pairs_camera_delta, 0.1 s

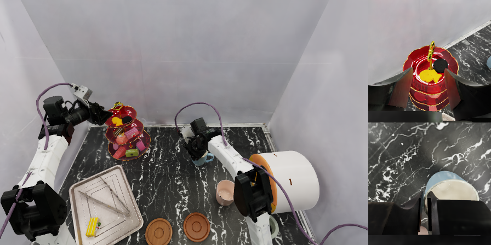R 46 169 899, -37 38 85, 64 -56 53, 7. L -344 -53 801, 57 -47 67, 82 40 -41, 57. Camera 857, 0 -70 -71

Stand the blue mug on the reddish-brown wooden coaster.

R: position x=+5 y=-25 z=-28 rotation rx=+2.2 ry=-0.3 rz=+0.4 grip=-7 | L: position x=+0 y=+0 z=+0 rotation rx=+0.2 ry=+0.0 rz=+0.1 grip=-1
